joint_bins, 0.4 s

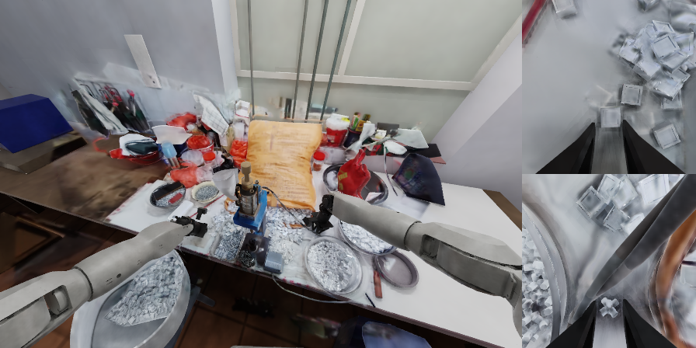R joints -56 -35 89 57 -1 0 67, 606 -216 17, -20 19 -96, 93 34 -13, 28. L joints 35 55 -68 -76 75 34 -9, 602 384 14, 41 -10 -91, -22 -97 0, 30. Torso joints -305. Base. Camera 159 58 833, 74 2 -67, 2 -100 -1

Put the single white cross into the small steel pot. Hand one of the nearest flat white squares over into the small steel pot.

128 128 128 128 128 127 128 0 128 128 128 128 129 127 126 0 128 128 128 128
